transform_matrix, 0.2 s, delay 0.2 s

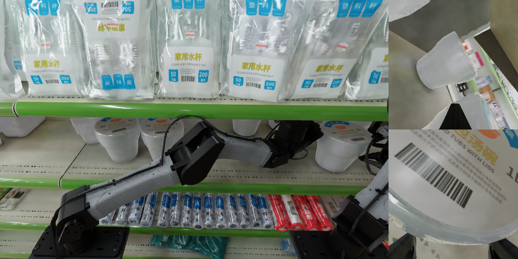R 236 -484 101, 73 28 -63, 62 -66 43, 62. L 345 -368 117, 66 -75 2, -36 -29 89, 0. Camera -251 32 512, 82 2 -57, 2 -100 0
right matrix: 0.297 0.621 0.725 0.236 0.700 -0.658 0.278 -0.484 0.650 0.425 -0.630 0.101; gripper: 0.062
left matrix: 0.662 -0.361 0.657 0.345 0.588 -0.293 -0.754 -0.368 0.465 0.885 0.018 0.117; gripper: 0.000

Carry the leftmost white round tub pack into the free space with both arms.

right matrix: 0.263 0.626 0.734 0.239 0.688 -0.655 0.313 -0.478 0.677 0.422 -0.603 0.100
left matrix: 0.687 -0.363 0.629 0.332 0.557 -0.292 -0.777 -0.374 0.466 0.885 0.001 0.095
